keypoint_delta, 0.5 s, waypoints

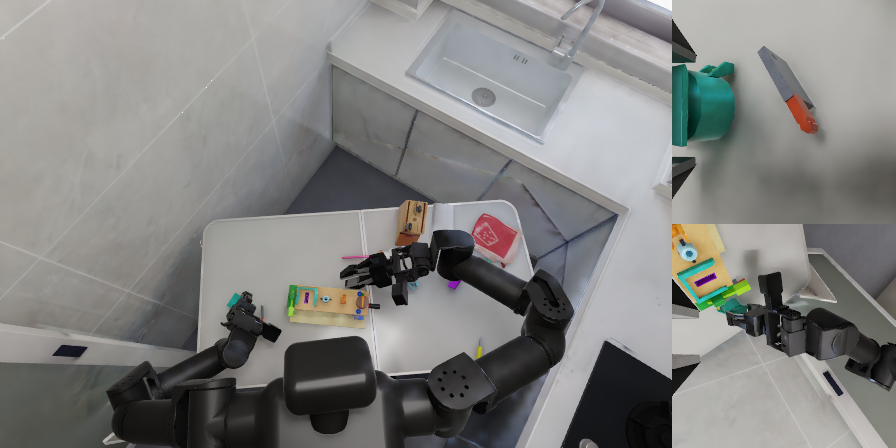R 29 1060 237, -91 37 -17, -40 -76 52, 27. L -336 1325 206, -34 85 40, -52 18 -83, 69. Camera 1373, 0 93 35, 100 0 0

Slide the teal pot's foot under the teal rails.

R500500500502504498498497502 L496512508497501495502500502
